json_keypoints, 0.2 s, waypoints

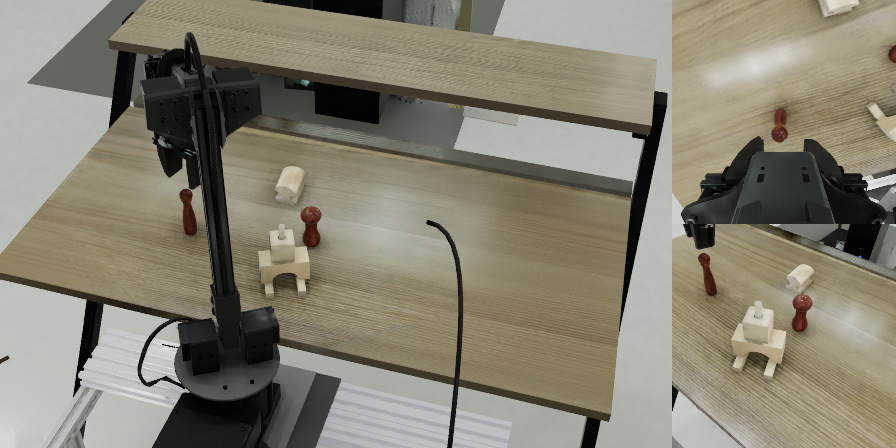R 266 166 106, 0 1 -100, -34 -94 0, 33. Camera -591 -293 839, 73 22 -65, 28 -96 0
{"arm": {"points": [266.4, 165.6, 225.6, 274.9, 191.2, 105.7, 256.9, 141.3, 105.5]}}

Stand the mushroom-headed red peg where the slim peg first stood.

{"arm": {"points": [272.4, 132.6, 233.4, 280.8, 163.4, 113.1, 261.4, 100.8, 113.6]}}
